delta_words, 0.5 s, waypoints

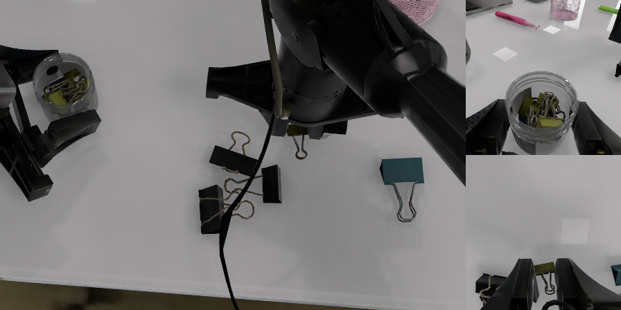R 96 812 320, 2 100 0, 100 -2 -10, 17. L -109 825 348, 78 41 47, 52 -2 -85, 49. Camera 853, 5 94 33, 100 -5 0

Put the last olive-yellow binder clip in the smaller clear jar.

R left 24 up 47 away 4 tipaway 3 close 5 L right 0 close 6
